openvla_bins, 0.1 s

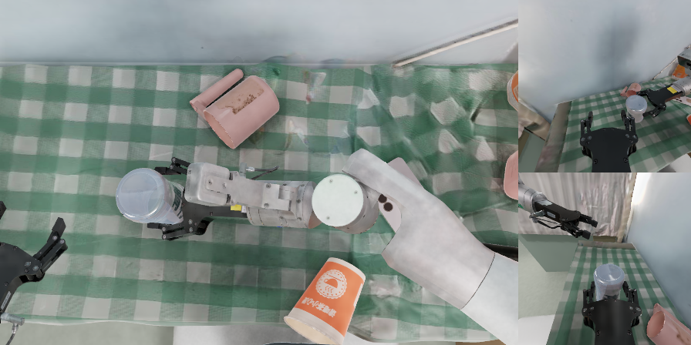R -128 35 817, -91 -1 41, 9 -98 17, 67. L -280 60 734, 26 -81 52, 96 27 -6, 70. Camera 928, 0 -26 -97

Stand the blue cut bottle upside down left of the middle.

124 129 130 126 120 130 209 128 128 128 128 128 128 255
